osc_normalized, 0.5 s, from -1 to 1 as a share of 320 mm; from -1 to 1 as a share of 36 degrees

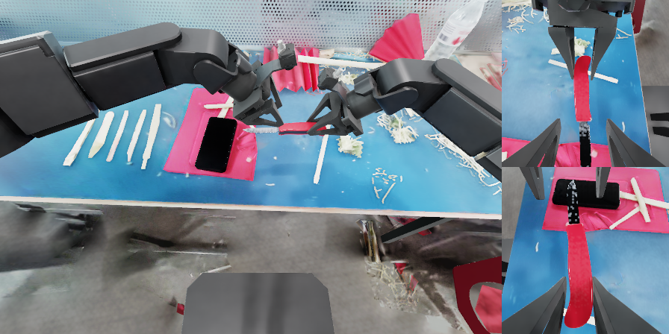R 544 -110 110, 5 69 -72, 100 -6 1, 27. L 541 -26 155, 1 -69 -72, -100 0 -2, 47. Base. Camera 219 25 495, 50 0 -87, 0 -100 0

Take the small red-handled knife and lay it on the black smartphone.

[-0.006, -0.005, -0.003, -0.003, 0.002, 0.001, 1.00, -0.002, -0.006, -0.017, 0.002, 0.017, 0.005, 0.05, 0.000, 0.000, 0.000]
